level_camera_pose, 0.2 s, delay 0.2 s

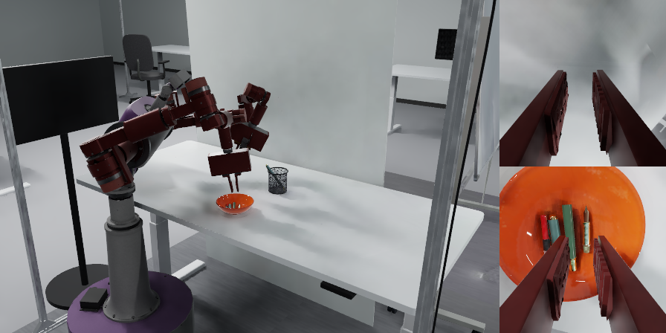R -61 730 1738, 16 99 0, 99 -16 -4, 16. L -58 652 1908, -42 90 11, -91 -42 -1, 16. Camera 827, 0 34 94, 100 0 0
R485683685516599500599484496016 L486663727458590511409458499016

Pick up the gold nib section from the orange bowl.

R486685684515599500599485495014 L486663727458590511409458499015
